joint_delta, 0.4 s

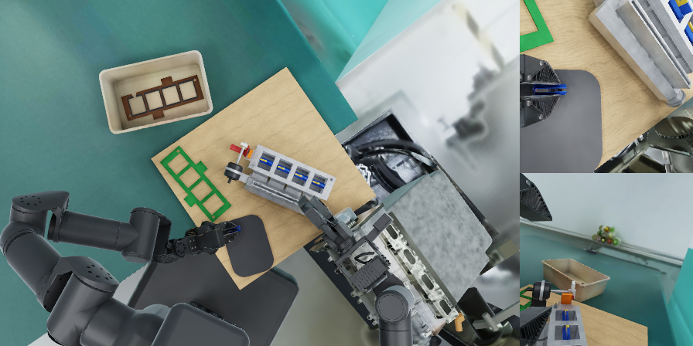R joints -11 -55 26 -108 -119 40 5, 413 -60 264, 33 92 -23, 17 -30 -94, 100. L joints -8 59 -68 -132 47 33 31, 226 56 47, 45 -46 -77, -71 -70 1, 15. Camera 356 33 1532, 4 3 -100, 50 -87 0

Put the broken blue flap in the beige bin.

R500500500500500500500501 L463594548418583528448493
